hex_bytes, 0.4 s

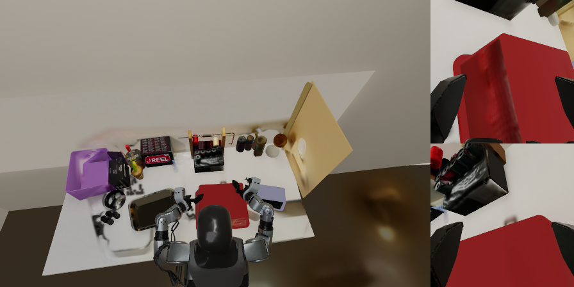R 148 1088 450, -33 52 79, 80 60 -6, 82. L -76 1118 397, 57 46 68, 74 -65 -18, 82. Camera 1227, 2 84 54, 100 -2 0

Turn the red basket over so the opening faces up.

7D78418157D57C68C70008068027FE808805804000
